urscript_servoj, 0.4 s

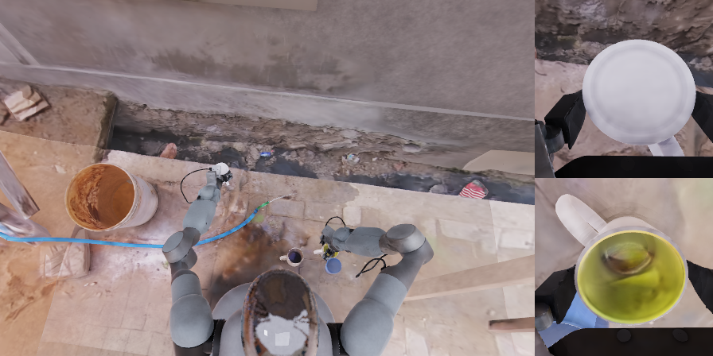R joints 13 51 -111 80 84 -26 3, 349 -292 63, 1 1 -100, 77 -64 0, 92. L joints 13 -68 34 -30 -69 9 -5, 749 299 149, 74 -2 -68, 0 -100 3, 84. Camera 75 22 1609, 40 1 -92, 3 -100 0
servoj([0.2249, 0.8943, -1.9312, 1.3919, 1.4593, -0.4557, 0.0575]) # right
rq_move(1) # right
servoj([0.2206, -1.1937, 0.5862, -0.5206, -1.1993, 0.1588, -0.0809]) # left
rq_move(24) # left

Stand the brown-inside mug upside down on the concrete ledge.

servoj([0.2361, 0.9152, -1.9667, 1.3865, 1.4885, -0.4354, 0.0554]) # right
rq_move(0) # right
servoj([0.2235, -1.1972, 0.5896, -0.5148, -1.1947, 0.1491, -0.0837]) # left
rq_move(0) # left
